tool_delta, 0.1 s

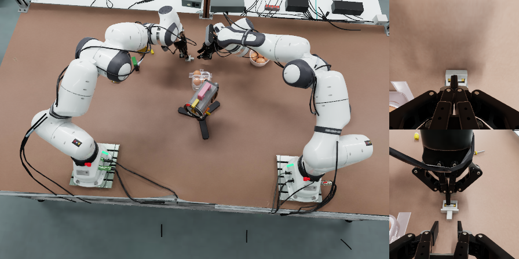R 43 1224 942, -69 72 5, 7 0 100, 36. L -33 1248 944, 27 96 -3, 7 1 100, 0. Camera 1276, 1 93 36, 100 -1 0

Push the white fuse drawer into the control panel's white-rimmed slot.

R500500500500500500501 L499503504499499500501
